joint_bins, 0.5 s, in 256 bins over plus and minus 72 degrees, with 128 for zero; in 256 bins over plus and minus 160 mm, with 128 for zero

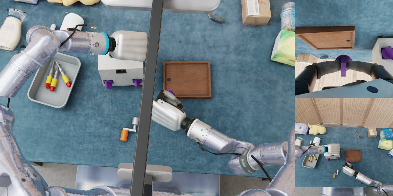R joints 43 -95 4 -85 -101 50 -90, 363 -46 101, 78 -9 -61, 5 100 -8, 7, tips 4 104 104, -9 115 135, -17 88 82, -34 80 76, -54 84 76. L joints -48 -90 -84 -76 -101 57 -96, 450 93 211, 18 20 -96, 11 -98 -18, 84, tips -7 80 140, 5 154 147, 12 80 78, 30 77 73, 48 81 67. Camera 2 -10 1221, 30 3 -95, 9 -100 0

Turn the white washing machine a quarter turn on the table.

136 116 133 137 126 123 104 0 128 128 128 128 128 128 128 128 128 128 128 128 128 128 128 129 123 115 158 110 143 158 247 128 127 128 128 128 128 128 128 128 128 128 128 128 128 128
